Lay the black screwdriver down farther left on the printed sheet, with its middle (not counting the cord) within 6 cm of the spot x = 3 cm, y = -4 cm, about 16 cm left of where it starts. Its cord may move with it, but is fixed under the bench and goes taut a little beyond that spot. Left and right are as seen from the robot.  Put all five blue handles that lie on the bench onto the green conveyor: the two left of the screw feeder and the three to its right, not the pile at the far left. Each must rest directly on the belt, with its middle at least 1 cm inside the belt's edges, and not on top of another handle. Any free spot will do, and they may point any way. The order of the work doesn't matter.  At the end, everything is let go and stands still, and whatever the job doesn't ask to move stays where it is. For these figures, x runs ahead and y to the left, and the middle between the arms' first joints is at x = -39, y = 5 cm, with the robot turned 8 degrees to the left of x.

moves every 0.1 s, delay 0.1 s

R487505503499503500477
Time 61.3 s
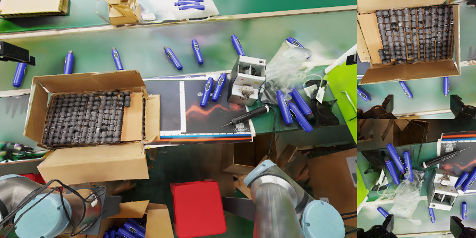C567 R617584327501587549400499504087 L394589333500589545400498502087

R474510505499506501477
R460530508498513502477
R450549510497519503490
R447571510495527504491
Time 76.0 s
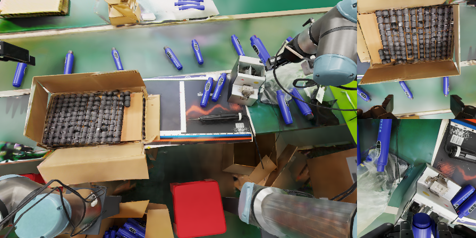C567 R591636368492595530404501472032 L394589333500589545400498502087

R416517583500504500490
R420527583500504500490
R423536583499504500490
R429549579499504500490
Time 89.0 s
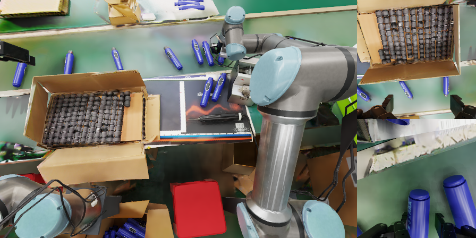C567 R563690432506597525403500523046 L394589333500589545400498502087

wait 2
R498486497
R496473493
R496449486500499500500
R498429479501498499500
R506415469500496498500
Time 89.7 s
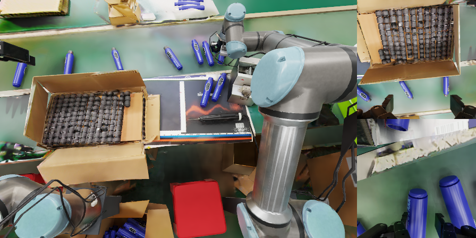C567 R562684431506597525403500523046 L394589333500589545400498502087

R514406461500495497500
R526406452500494496500
R537409445500493495500
R549420437500492495500
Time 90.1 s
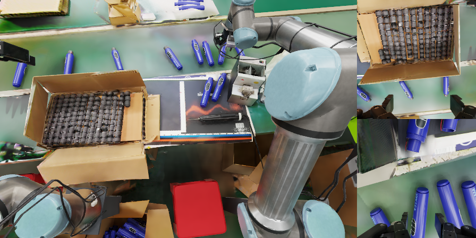C567 R564664422507596525402502519046 L394589333500589545400498502087

R558429431499491494500
R566443426499491494500
R571453422499490494500
R575466419499490494500
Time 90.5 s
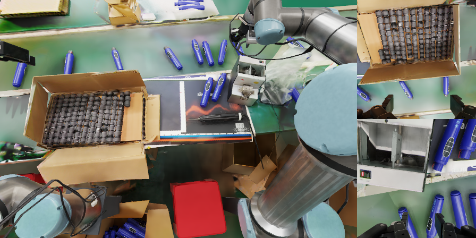C567 R577646407510596525401507512046 L394589333500589545400498502087

R578476417499490494500
R579487416499489493500
R579495416499489493500
R580504416499489493500
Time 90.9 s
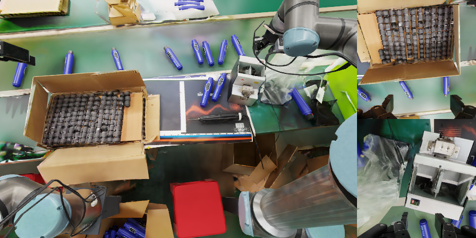C567 R595639387512596525401512503046 L394589333500589545400498502087

R579510417499489493500
R579517417499489494500
R578522418500490494500
R578529419500490494500
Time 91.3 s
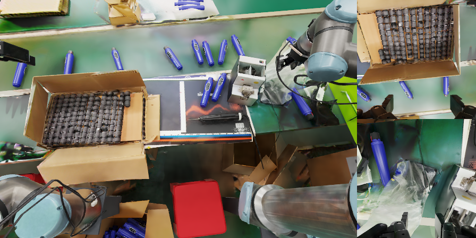C567 R614641367515596525402517494046 L394589333500589545400498502087

R577533421500490494500
R576539423500491494500
R576543425499491494500
R573549430499492495500
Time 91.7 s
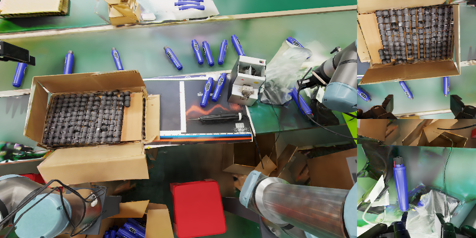C567 R633649348518595526403522486046 L394589333500589545400498502087

R570553435499493495500
R558554450500494496500
R547552463500496497500
R531539477500497498500
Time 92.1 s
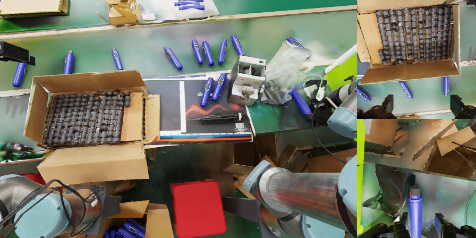C567 R650661333520594527405525480046 L394589333500589545400498502087

R519526486
R510515493
R505507496
R503504498
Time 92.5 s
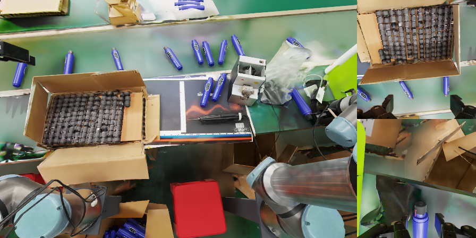C567 R656669329520594527406527478046 L394589333500589545400498502087

R502502499
hold
hold
hold
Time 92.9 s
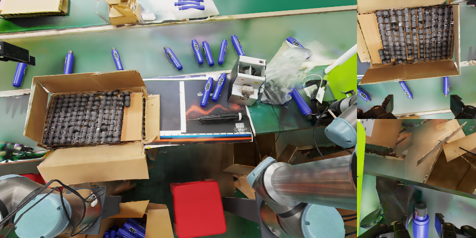C567 R656670329520594527406527478046 L394589333500589545400498502087

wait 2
R498510499501500500500
R498522499502500500500
R498530500
R500534501503499499500
R501533503
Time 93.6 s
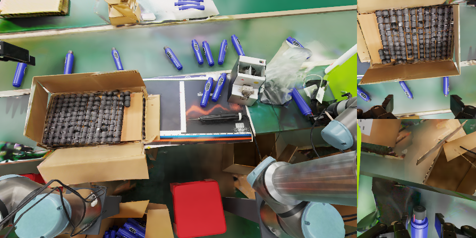C567 R656674329520594528406527478046 L394589333500589545400498502087

R503530504
R503526505
R504522505
R504519505
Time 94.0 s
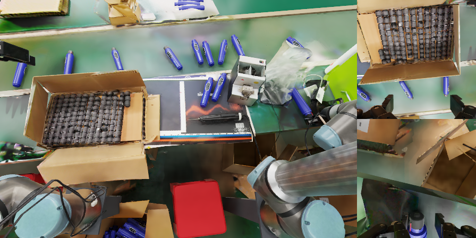C567 R657681329521593530407528478046 L394589333500589545400498502087

R503516505
R498512503
R492508501
R485505499
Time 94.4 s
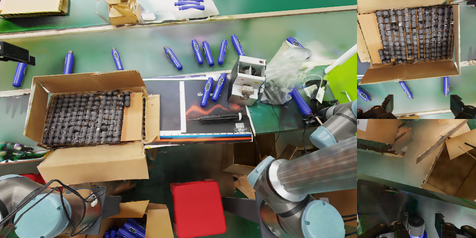C567 R657685330521593530407528478046 L394589333500589545400498502087

R478504498
R473502498
R471501498
R470500500
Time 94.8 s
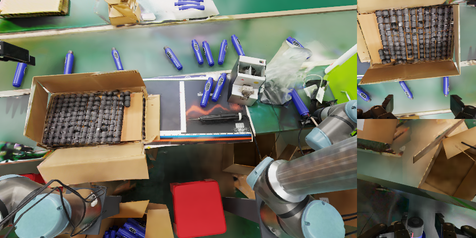C567 R653686330521593530407528478046 L394589333500589545400498502087

R469500501
R475490501500501501500
R481480502
R488466504504505506520
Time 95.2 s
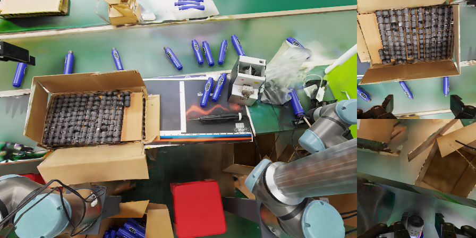C567 R646686330521593530406528478046 L394589333500589545400498502087

R492454506508509511520
R498457512511511513520
R503463515512512514520
R504475513509509511507
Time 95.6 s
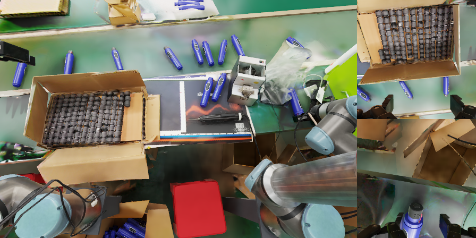C567 R643677332516593534404522485063 L394589333500589545400498502087

R503485509506506507500
R502491506504504504500
R501495503502502502500
R501497502
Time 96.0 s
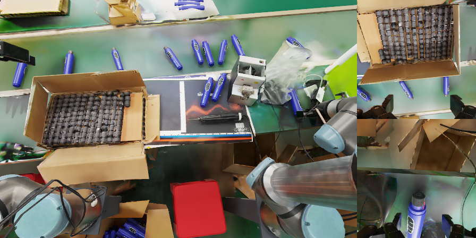C567 R644673334512591539402516492066 L394589333500589545400498502087

R501498501
hold
hold
hold
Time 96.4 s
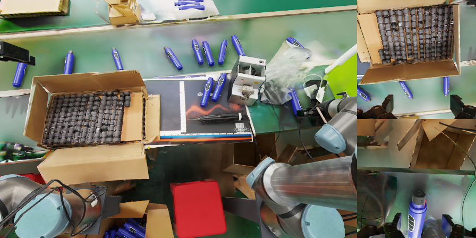C567 R644672335511591539401515493066 L394589333500589545400498502087

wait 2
R502512506500503499500
R505523513500506497500
R506531517500506497500
R507536518500506497500
R506534517500504498500
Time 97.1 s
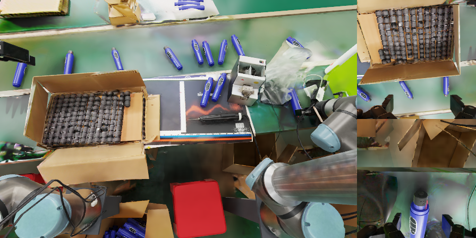C567 R645676337514591539401517496066 L394589333500589545400498502087

R505532515
R504527512
R503523510
R502516506
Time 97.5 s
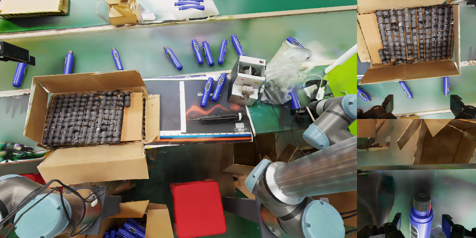C567 R647683341516591539402518499066 L394589333500589545400498502087

R501510504
R500506502
R500503501
hold
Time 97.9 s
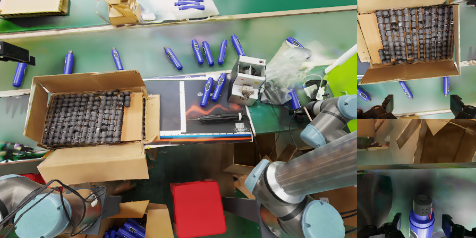C567 R647686342516591539402518499066 L394589333500589545400498502087

hold
hold
hold
R500500500500500500460
R500499500500500500460
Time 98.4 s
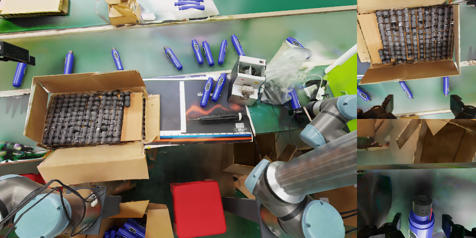C567 R647687342516591539402518499067 L394589333500589545400498502087

R500499500500500500460
hold
R501491492500500500460
R501483485500500500460
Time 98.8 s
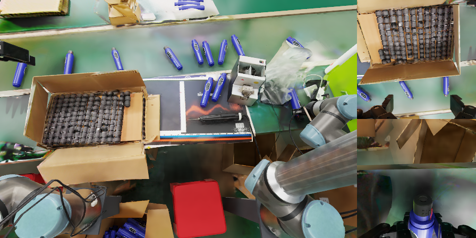C567 R647687342516591539402518499040 L394589333500589545400498502087

R500465472500500500461
R499451462500500500461
R488433461
R478419463
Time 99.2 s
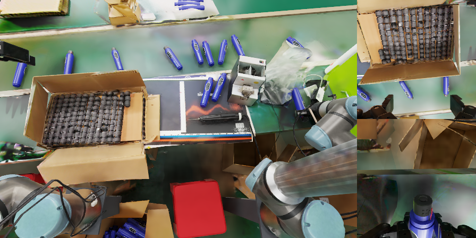C567 R648679337517591538402518499039 L394589333500589545400498502087

R459414479500499501490
R443413494
R428421515500498502490
R418429530500497503490
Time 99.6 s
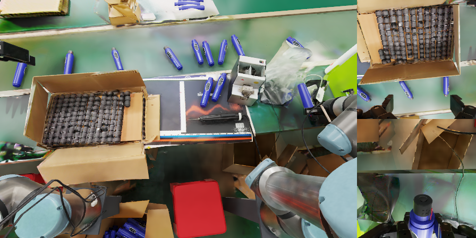C567 R640660331516591538402518499039 L394589333500589545400498502087

R411441543500497503490
R406451552500497503490
R404462559500497503490
R402470564500497504490
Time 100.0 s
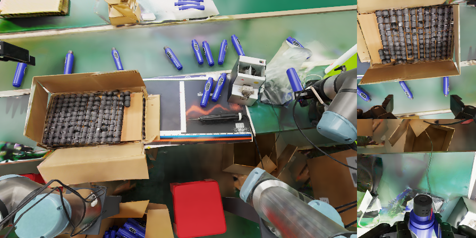C567 R620645340513591539401515496039 L394589333500589545400498502087

R401479568500496504490
R401486570500496504490
R401494572500496504490
R401499573500496504490
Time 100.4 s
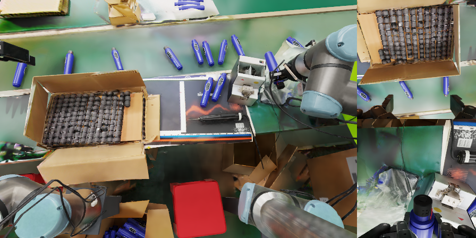C567 R597639357509592539401512493039 L394589333500589545400498502087

R402506574500496504490
R403511574500496504490
R404518574499496504490
R405523574499496504490
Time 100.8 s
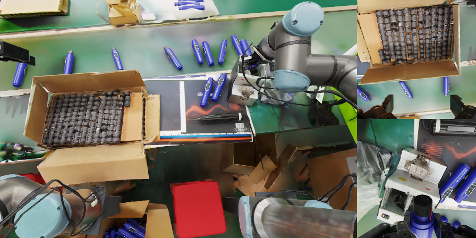C567 R574639374504592539401509490039 L394589333500589545400498502087

R406530574499496504490
R408535573500496504490
R410544571500496504490
R413550570500496504490
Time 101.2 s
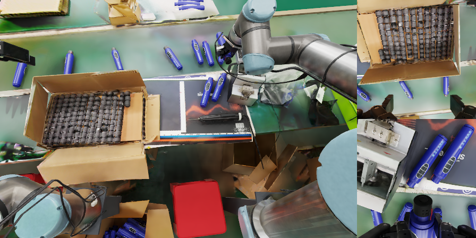C567 R551645392500592539401506487039 L394589333500589545400499502087

R417560567500496504490
R421567564500497503490
R430575556500497503490
R439580549499497503490
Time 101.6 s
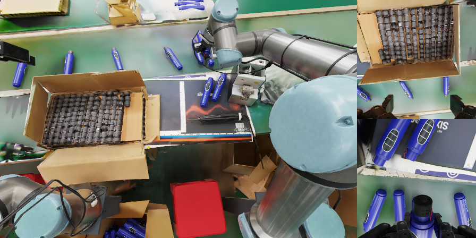C567 R532658409496592539401503484039 L394589333500589545400499502087

R454576537499498502490
R467571527
R479559517
R487550510
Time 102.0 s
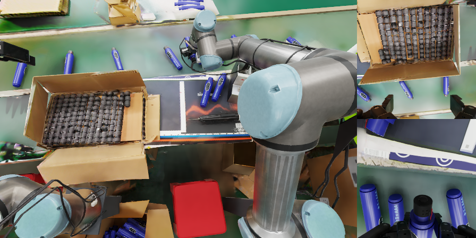C567 R520676419494592538402501482039 L394589333500589545400499502087

R493538505
R496529503
R498520501500499501514
R499513501500499501511
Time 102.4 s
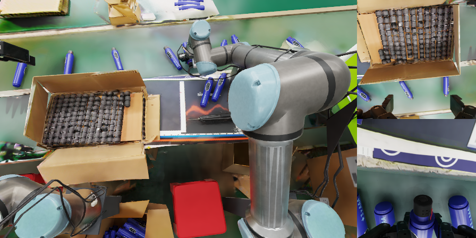C567 R517686421494592538402501482039 L394589333500589545400498502087

R499508500500499501511
R500505500500500500511
R501504500500500500509
R501503500
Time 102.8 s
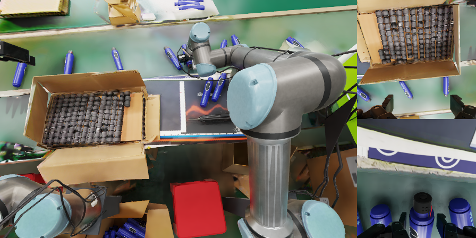C567 R517688421493592538402500481051 L394589333500589545400498502087

R501502500
R501502500
R501501500
hold
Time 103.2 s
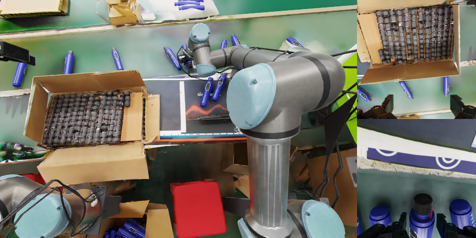C567 R517689421493592538402500481051 L394589333500589545400498502087

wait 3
R502493487500502500500
R504486473500503500500
R508473451500507500507
R510462432500511501507
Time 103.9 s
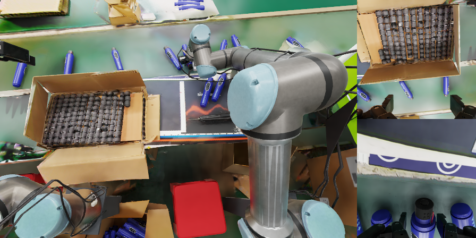C567 R518689418494592538402500482051 L394589333500589545400498502087

R513454416500515501507
R515450405499519501507
R516449398499522501500
R517449394499524501500
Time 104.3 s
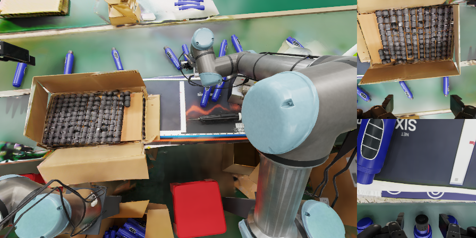C567 R521679400497593538400500494058 L394589333500589545400498502087

R519454390499524500500
R520459388499524500500
R522475395499521500500
R523490402499519500500
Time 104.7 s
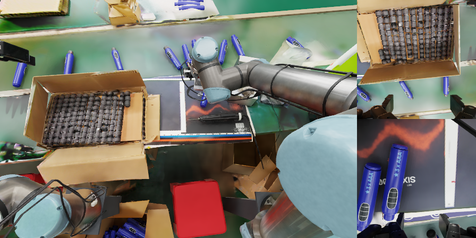C567 R525668374505593536401500514058 L394589333500589545400498502087

R521510424500515501500
R519526444500512501500
R513524466500508501500
R508519481500504500500
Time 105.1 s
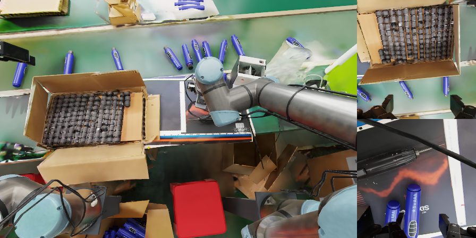C567 R530669355509593535404499527058 L394589333500589545400498502087

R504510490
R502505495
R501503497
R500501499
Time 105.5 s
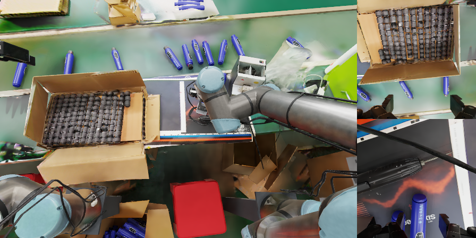C567 R532672351510593534404500530058 L394589333500589545400498502087

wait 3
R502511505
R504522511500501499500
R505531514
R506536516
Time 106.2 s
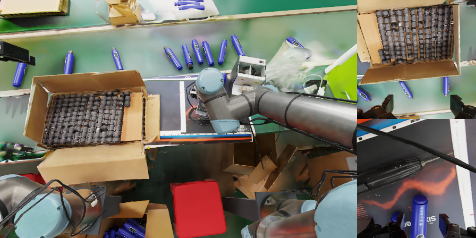C567 R532674352510593534404500530058 L394589333500589545400498502087

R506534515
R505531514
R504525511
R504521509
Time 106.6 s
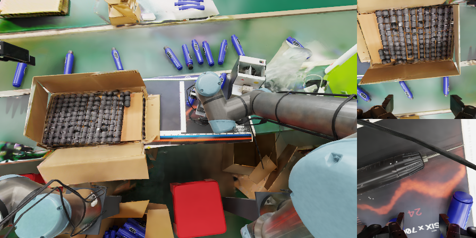C567 R533683355511593534405500530058 L394589333500589545400498502087

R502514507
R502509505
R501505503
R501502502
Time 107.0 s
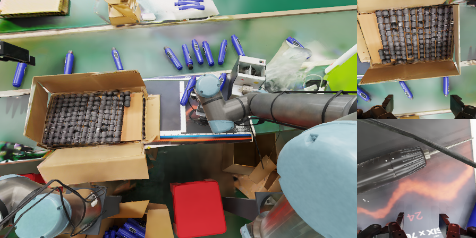C567 R534687357512593534405501530058 L394589333500589545400498502087

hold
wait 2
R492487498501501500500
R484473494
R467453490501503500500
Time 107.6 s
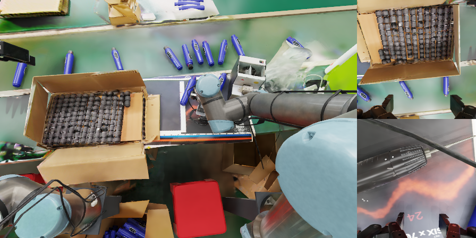C567 R534687357511593534405500530058 L394589333500589545400498502087

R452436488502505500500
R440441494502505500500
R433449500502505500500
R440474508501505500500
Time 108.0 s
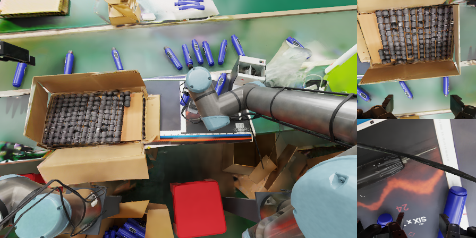C567 R524675355512593535406500533058 L394589333500589545400498502087

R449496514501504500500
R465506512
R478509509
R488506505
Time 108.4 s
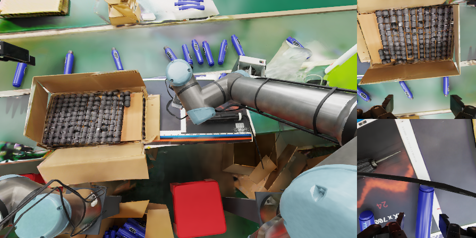C567 R511671358513593535407500537058 L394589333500589545400498502087

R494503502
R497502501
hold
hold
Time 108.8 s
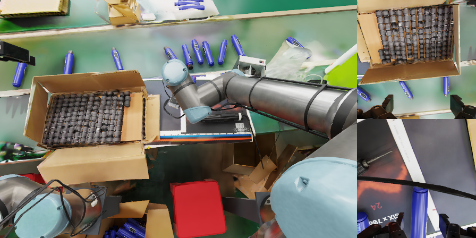C567 R509672359514592535407500537058 L394589333500589545400498502087

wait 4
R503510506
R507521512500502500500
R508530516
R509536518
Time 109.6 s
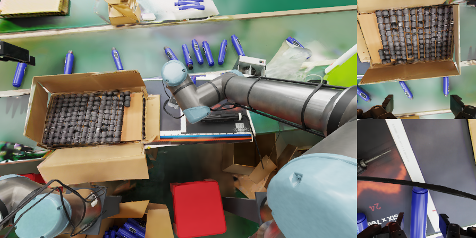C567 R509674360514592535407500538058 L394589333500589545400498502087

R508535517
R507532515
R505527512
R504522510
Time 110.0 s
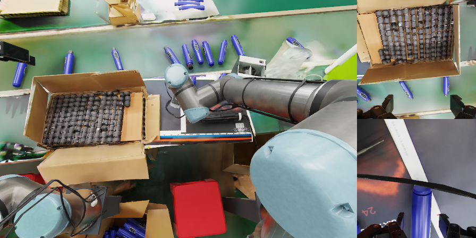C567 R511682364515592535408500539058 L394589333500589545400498502087

R503515507
R502510505
R501505503
R500503502
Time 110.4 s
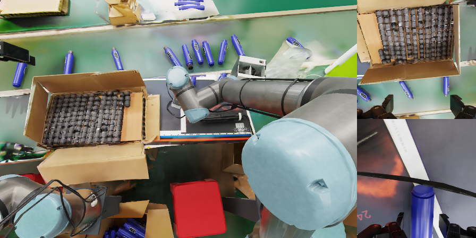C567 R512687366515592535408500539058 L394589333500589545400498502087

hold
hold
hold
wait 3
R500499500500500500460
